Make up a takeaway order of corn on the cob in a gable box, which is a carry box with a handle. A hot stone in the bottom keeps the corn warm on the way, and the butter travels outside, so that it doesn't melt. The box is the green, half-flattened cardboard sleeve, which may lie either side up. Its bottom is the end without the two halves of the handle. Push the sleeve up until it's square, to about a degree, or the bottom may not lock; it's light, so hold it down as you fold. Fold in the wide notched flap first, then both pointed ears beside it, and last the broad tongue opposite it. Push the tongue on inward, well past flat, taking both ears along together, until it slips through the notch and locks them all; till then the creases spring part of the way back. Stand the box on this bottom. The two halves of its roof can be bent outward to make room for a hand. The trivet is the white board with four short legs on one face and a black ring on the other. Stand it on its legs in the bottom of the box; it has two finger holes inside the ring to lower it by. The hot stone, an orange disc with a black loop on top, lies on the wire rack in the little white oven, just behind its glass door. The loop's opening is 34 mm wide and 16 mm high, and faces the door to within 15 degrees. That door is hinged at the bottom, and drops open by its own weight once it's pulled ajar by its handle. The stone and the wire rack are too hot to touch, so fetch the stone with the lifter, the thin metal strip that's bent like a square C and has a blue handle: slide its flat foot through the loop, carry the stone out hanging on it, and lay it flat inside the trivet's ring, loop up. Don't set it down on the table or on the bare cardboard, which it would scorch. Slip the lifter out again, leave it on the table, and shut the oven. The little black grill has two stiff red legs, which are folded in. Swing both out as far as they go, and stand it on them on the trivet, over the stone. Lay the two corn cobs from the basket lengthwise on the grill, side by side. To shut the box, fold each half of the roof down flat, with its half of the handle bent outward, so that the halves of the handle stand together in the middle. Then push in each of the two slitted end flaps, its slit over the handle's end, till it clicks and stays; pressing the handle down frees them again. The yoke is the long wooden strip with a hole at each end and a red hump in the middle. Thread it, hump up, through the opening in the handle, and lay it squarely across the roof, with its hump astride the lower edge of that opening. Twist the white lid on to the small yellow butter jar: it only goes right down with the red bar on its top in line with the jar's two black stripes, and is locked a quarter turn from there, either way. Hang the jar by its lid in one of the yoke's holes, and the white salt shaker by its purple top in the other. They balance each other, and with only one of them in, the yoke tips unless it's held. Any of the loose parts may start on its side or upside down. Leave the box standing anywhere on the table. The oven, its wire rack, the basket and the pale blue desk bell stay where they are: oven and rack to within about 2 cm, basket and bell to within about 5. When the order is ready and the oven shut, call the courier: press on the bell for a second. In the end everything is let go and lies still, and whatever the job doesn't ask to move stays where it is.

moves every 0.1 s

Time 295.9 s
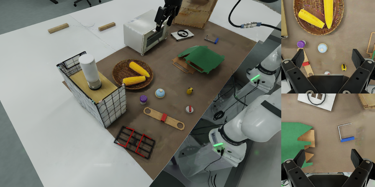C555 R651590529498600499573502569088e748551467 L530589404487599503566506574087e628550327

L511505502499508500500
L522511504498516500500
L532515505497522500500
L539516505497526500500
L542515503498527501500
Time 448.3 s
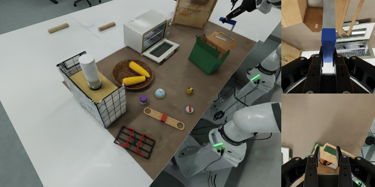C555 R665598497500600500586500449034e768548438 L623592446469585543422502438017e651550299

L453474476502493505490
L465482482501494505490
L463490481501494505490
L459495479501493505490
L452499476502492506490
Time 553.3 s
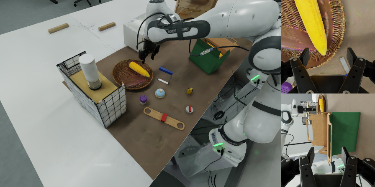C555 R683621494421534448529594519056e812559446 L518652417499600499581502559071e609561341

L472515504501481499500
L477517506502485499500
L481519507502487499500
L482520507502488499500
L486517507502491499500
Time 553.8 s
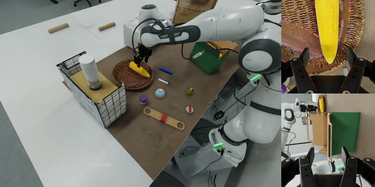C555 R683621494421534448529594519056e812559446 L510658415499600498568503573071e604564344

L490516508503494499500
L494514509503497499500
L496513509503498499500
L497513508503499499500
L498513508503499499500
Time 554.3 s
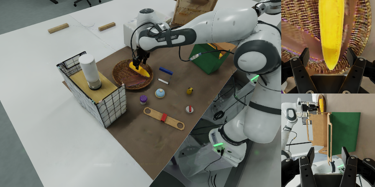C555 R683621494421534448529594519056e812559446 L508663415499600498565503576071e602566345

L499513507503499499500
L499514507503499499500
L500511506503499499500
L501509506503499499500
L501506505502499499500
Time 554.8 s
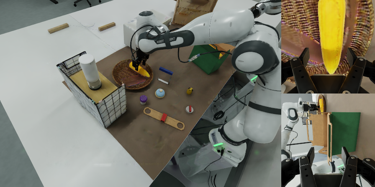C555 R683621494421534448529594519056e812559446 L508665416498600498565503576071e601567346

L502504505502499498500
L502504505
L502504505
L502504505
L502504505
L501504505
L500503504
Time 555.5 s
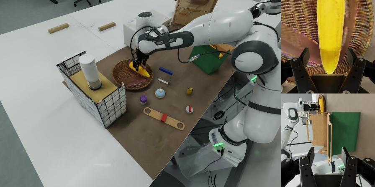C555 R683621494421534448529594519056e812559446 L508666416500600499564501577071e601567346

L500501504
L499500504
L499499504
L499499503
L499499503
L499499503
L499499503
L499499503
L499499503
L498499503
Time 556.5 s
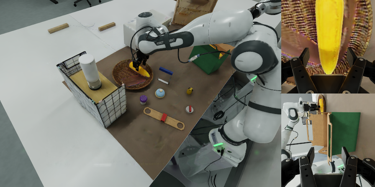C555 R683621494422534448529594519056e812559446 L509666417500600499564500577071e601568347

L498500502
hold
hold
hold
hold
hold
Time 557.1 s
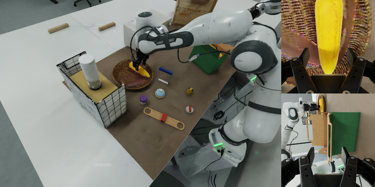C555 R683621494422534448529594519056e812559446 L508666417500600499564500577071e601568347

hold
hold
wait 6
L500505499
L500510499
L500513498
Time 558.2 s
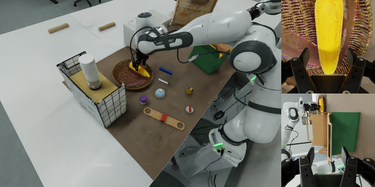C555 R683621494422534448529594519056e812559446 L508668417500600499565500576071e600568347

L501512498
L501511498
L502510498
L503509497
L503510497
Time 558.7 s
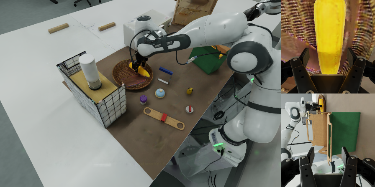C555 R683621494422534448529594519056e812559446 L507671417500600499565500576071e599570348

L503511497
L503508497
L503505497
L503503497
L503501497
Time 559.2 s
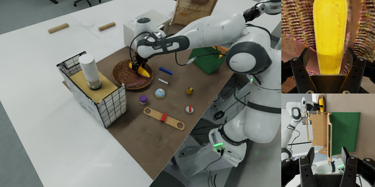C555 R683621494422534448529594519056e812559446 L507674417500600499565500576071e599570349

L503501497
L503500498
L503500498500500500460
L503500498500500500460
L503500498500500500460
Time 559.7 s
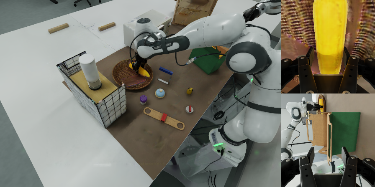C555 R683621494422534448529594519056e812559446 L507674417500600499565500576049e599570349

L503500498500500500460
L504500498500500500460
L504500498500500500460
L504500498500500500460
L504500498
L504500498
L504500498
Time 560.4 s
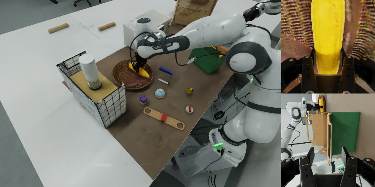C555 R683621494422534448529594519056e812559446 L507674417500600500565500576043e599570348

L504500498
L504500498
L504500498
L503500498
L502500499
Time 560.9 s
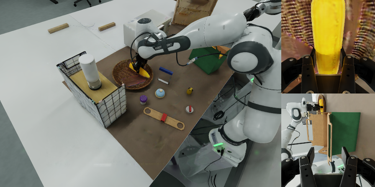C555 R683621494422534448529594519056e812559446 L508674417500600500565500576043e599569348

hold
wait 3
L501477500
L501454500
L509433503
L515420506
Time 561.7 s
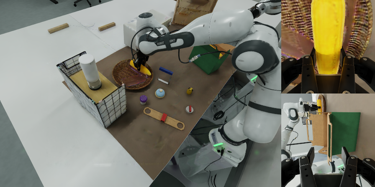C555 R683621494422534448529594519056e812559446 L510664417500600500565500576043e602566346

L528422509500502500490
L539429512
L549441514500502500490
L556449515499501501490
L554461512499501501490
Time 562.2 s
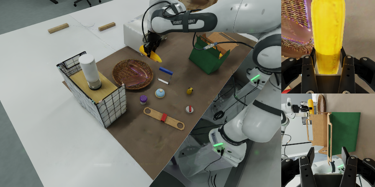C555 R683621494422534448529594519056e812559446 L526640423501600501570499572043e613559341

L550469509
L544474506499500501490
L529481501
L528481501
L530480503498498501490
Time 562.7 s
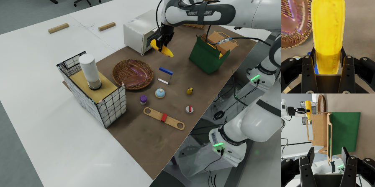C555 R683621494422534448529594519056e812559446 L542633426501600501572498569043e621554337

L536477506498499501490
L528480505
L529479505
L530478505499499502490
L535476506
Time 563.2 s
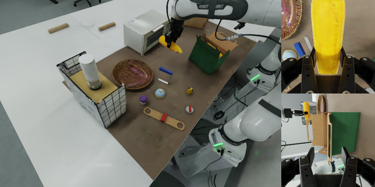C555 R683621494422534448529594519056e812559446 L555627430502600501574498567043e627552334

L527480505
L529479505499498502490
L530478506499499502490
L535476508
L527479506
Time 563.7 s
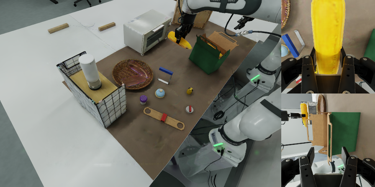C555 R683621494422534448529594519056e812559446 L568621433501600500576499565043e632551331

L528479506499498502490
L529478506499499502490
L534476508
L526479507
L528478508500498501490
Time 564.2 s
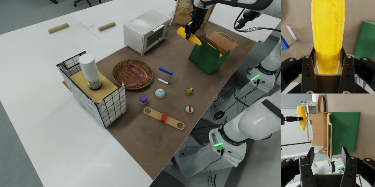C555 R683621494422534448529594519056e812559446 L581615436501600500578500563043e636550329

L530477509500499501490
L535476511
L527478511
L530479512500498501490
L532480513500499500490
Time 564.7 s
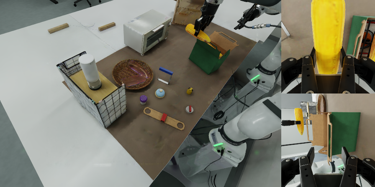C555 R683621494422534448529594519056e812559446 L593611438500600500580500560043e639549328

L538480515
L529482513
L531484513500499500490
L533485514
L539486515500499500490
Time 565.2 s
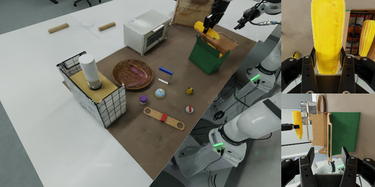C555 R683621494422534448529594519056e812559446 L607608442500600499582501557043e641549328

L530487513
L532489514501498500490
L533491514501498500490
L539492516501499500490
L530492514
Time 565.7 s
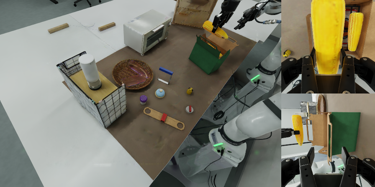C555 R683621494422534448529594519056e812559446 L622608445500600499584501555043e643549328

L529501515
L525508516501498500490
L522512516
L515519516
L508521514502497500490
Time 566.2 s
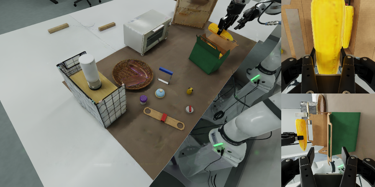C555 R683621494422534448529594519056e812559446 L631613447500600498585501553043e644549329

L502520513502497500490
L499512511502496500490
L499509511502496500490
L499506511502496500490
L500506511502496500490
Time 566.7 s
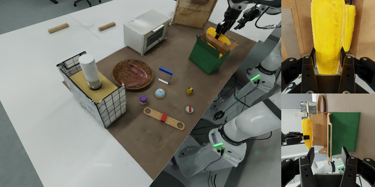C555 R683621494422534448529594519056e812559446 L632620447500600498585501553043e644550329

L500506511502497500490
L500506512502497500490
L500506512503497500490
L500505512503497500490
L500502511502497500490
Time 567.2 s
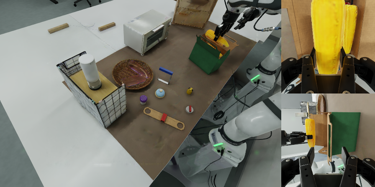C555 R683621494422534448529594519056e812559446 L632624447500600498585501553043e644550329

L500499511502497500490
L500496511502497500490
L500495512502497500490
L500495512502497500490
L500495512502497500490
L500495512502497500490
L500495512502497500490
L500496511502497500490
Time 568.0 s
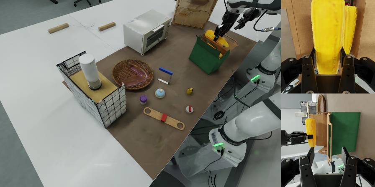C555 R683621494422534448529594519056e812559446 L632624448500600499584501554043e644550329

L500496509
L499498507
L499498505
L499498504
L499498504
L499498504
L499498504
L499498504
L499498503
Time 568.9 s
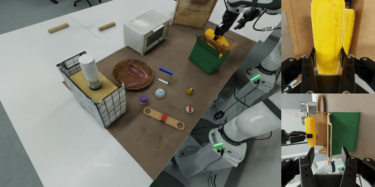C555 R683621494422534448529594519056e812559446 L632623449500600500583500555043e643550330

L499499503
hold
hold
hold
hold
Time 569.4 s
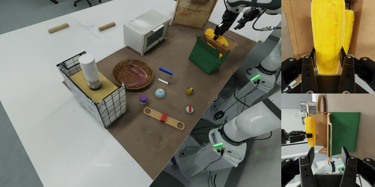C555 R683621494422534448529594519056e812559446 L632623450500600500583500555043e643550330

hold
hold
hold
hold
hold
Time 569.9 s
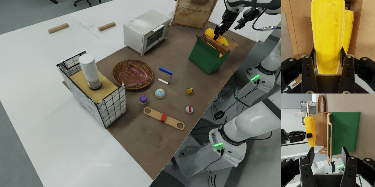C555 R683621494422534448529594519056e812559446 L632623450500600500583500556043e643550330

hold
hold
hold
L498515499
L498530500499498500490
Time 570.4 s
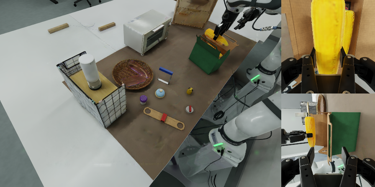C555 R683621494422534448529594519056e812559446 L631624450500600500583500556043e643550331

L498529500
L498536500
L499538499
L499530498
L499530497
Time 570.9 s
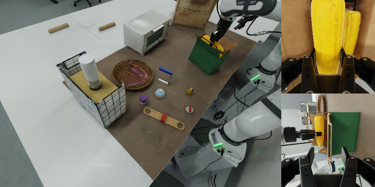C555 R683621494422534448529594519056e812559446 L631636451501600498582500557043e642551333

L499527497
L499526497
L499523497
L499520497
L499517497
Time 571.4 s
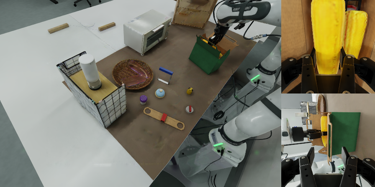C555 R683621494422534448529594519056e812559446 L631644451501600498582501557043e641551335

L499515498
L499514498
L498510498
L498510497
L498511497
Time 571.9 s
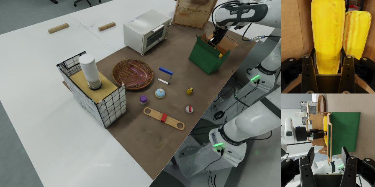C555 R683621494422534448529594519056e812559446 L631647451501600498582501557043e641551336

L498511497
L499509497
L499507497
L498505497
L498505497
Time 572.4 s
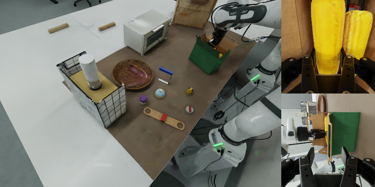C555 R683621494422534448529594519056e812559446 L632649451501600498582500557043e641551336

L498504497
L498504497
L498504497
L498504497
L498504497
L498504497
L498502496
L498500496
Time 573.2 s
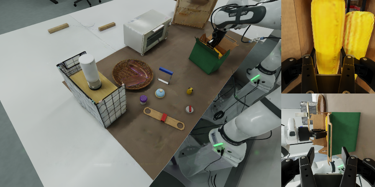C555 R683621494422534448529594519056e812559446 L631650451500600499582500557043e641551336

L499499496
L499499497
L499499497
L499499497
L499499497
L499499496
L499499496
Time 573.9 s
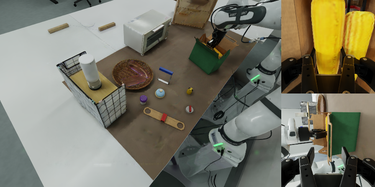C555 R683621494422534448529594519056e812559446 L631650451500600499582500557043e641551336

L499499497
L499499498
L499498498
L499498498
L499498498
L499498498
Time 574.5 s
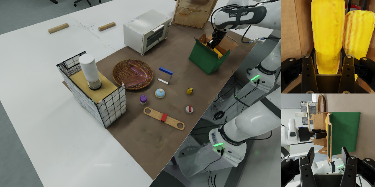C555 R683621494422534448529594519056e812559446 L631650450500600499582500557043e641551335

L499498498500500500514
L499498499500500500506
L499498499500500500506
hold
hold
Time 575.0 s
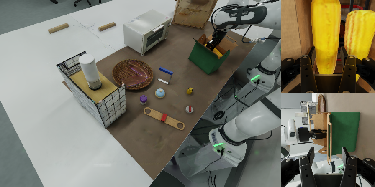C555 R683621494422534448529594519056e812559446 L631650450500600499582501557049e641551335

hold
hold
hold
hold
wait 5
L500485500
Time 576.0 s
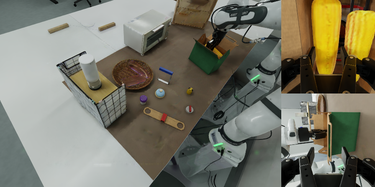C555 R683621494422534448529594519056e812559446 L631650450500600499582501557049e641551334

L500470500
L501458500
L501450500
L501448500
L502450500
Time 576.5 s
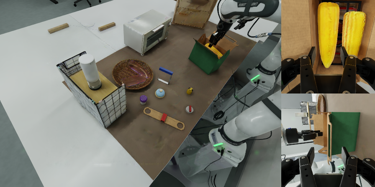C555 R683621494422534448529594519056e812559446 L630635450498600500582502557049e643550331

L500452498501501496500
L498453496502501493500
L496455495503502492500
L491457490504502489500
L488458486506503487500
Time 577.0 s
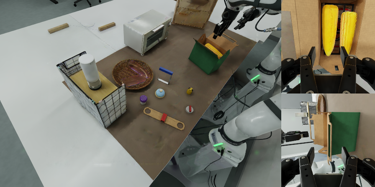C555 R683621494422534448529594519056e812559446 L628618447503600504581495558049e644549325

L486460484507503486500
L482465479509503484500
L480470475510504482500
L485481479509504486500
L483494476510503485506
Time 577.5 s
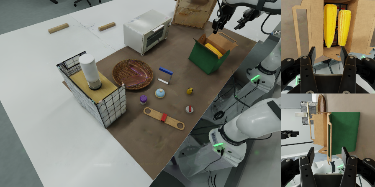C555 R683621494422534448529594519056e812559446 L619605440521597515579474556049e646548317

L482503474511503483506
R489508494e491494504 L481509472512503481506
R479515487e485491509 L480511473512503482500
R472521483 L483510476511503485500
R476521487 L492507484508503490500
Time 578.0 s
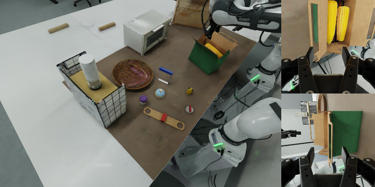C555 R678624490422534448529594518056e811558447 L611607430539588526572453551055e646548310

R478520490 L500511491507503492500
R479516493 L505514495506502493500
R480514493 L506516498506502493500
R484511495 L503513500505501495500
R487510496 L503512503505501497500
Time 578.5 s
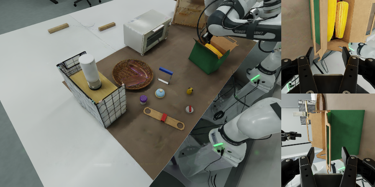C555 R672628486422534447529594518056e807556450 L611612427546584529569445548055e647548308

R488509498 L504510505504501498500
R489508498 L505509507504501499500
R489508498 L505509508503501499500
R489509497 L506509509503501500500
R488509497 L507510509503501500500
